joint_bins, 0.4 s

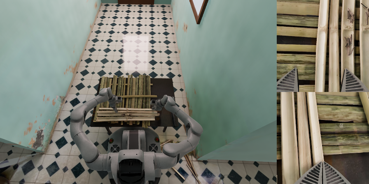R joints -16 -60 -64 -102 10 -40 58, 571 -202 43, 22 30 -93, 97 -16 18, 0. L joints -16 42 101 -83 -21 36 -63, 580 172 60, 4 -16 -99, -100 0 -5, 93. Camera -122 -40 1408, 55 -1 -83, -2 -100 0

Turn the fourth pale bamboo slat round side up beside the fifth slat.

128 128 128 129 128 128 128 0 127 128 130 129 126 127 129 201
